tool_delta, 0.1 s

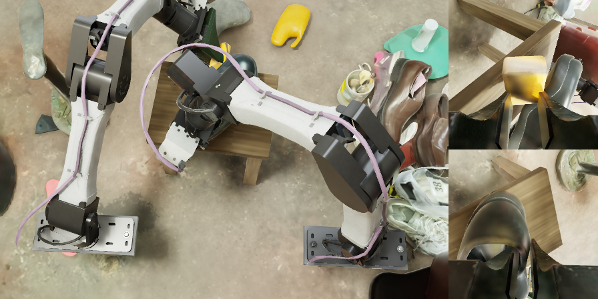R -80 926 359, -47 88 -4, -80 -41 44, 13. L -19 975 528, 74 64 -20, 64 -76 -11, 30. Camera 1292, 0 95 30, 100 0 0

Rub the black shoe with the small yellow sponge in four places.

R489498511500493528487 L481504456526506496488
